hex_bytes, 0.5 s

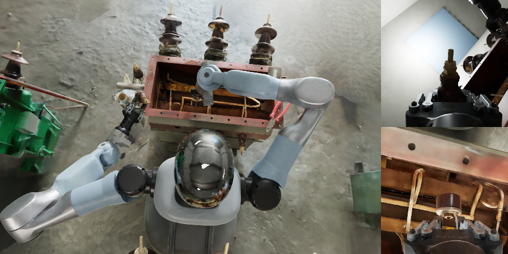R 48 1043 481, -13 98 18, -99 -11 -12, 24. L -200 955 442, 46 -4 89, 60 75 -28, 41. Camera 1701, 1 95 30, 100 -2 0

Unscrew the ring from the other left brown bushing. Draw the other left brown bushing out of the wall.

7808547D676173F6E4FFF70672289575E7B06F4FFF
